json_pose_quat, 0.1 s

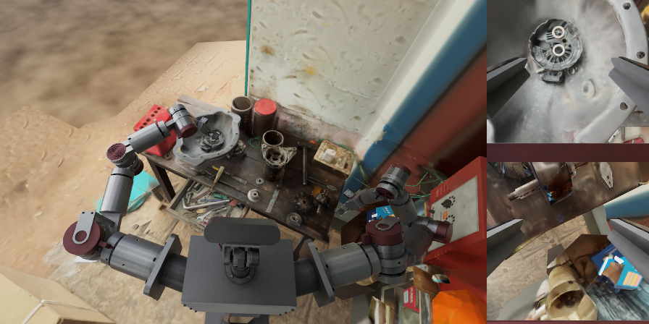R 317 -463 142, 30 2 -95, 62 -76 18, 82. L 624 179 232, 43 -21 -88, -43 -90 0, 82. Camera -188 5 1208, 56 0 -83, 3 -100 2
{"right": {"position": [0.317, -0.463, 0.142], "rotation": [0.042, 0.927, 0.343, 0.145], "gripper": 0.082}, "left": {"position": [0.624, 0.179, 0.232], "rotation": [0.055, 0.945, -0.213, 0.240], "gripper": 0.082}}

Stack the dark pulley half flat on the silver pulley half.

{"right": {"position": [0.318, -0.461, 0.142], "rotation": [0.041, 0.927, 0.342, 0.146]}, "left": {"position": [0.614, 0.181, 0.252], "rotation": [0.054, 0.944, -0.214, 0.244]}}
